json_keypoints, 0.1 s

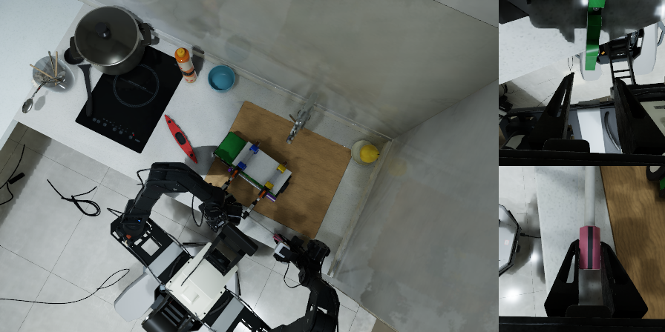R 274 -119 56, 6 78 -62, 98 8 20, 18. L 166 129 58, -18 3 -98, -22 -98 1, 36. Camera 237 8 1458, 12 10 -99, 65 -76 1
{"right": {"points": [266.3, -213.0, 130.2, 255.3, -120.8, 51.8, 292.2, -117.7, 59.5]}, "left": {"points": [187.4, 125.8, 175.9, 159.5, 101.6, 58.3, 171.6, 156.3, 57.6]}}

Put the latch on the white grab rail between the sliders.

{"right": {"points": [266.4, -213.0, 130.3, 264.2, -120.0, 53.8, 283.7, -118.3, 57.9]}, "left": {"points": [184.6, 126.5, 168.6, 157.3, 105.9, 51.0, 167.8, 153.8, 50.4]}}
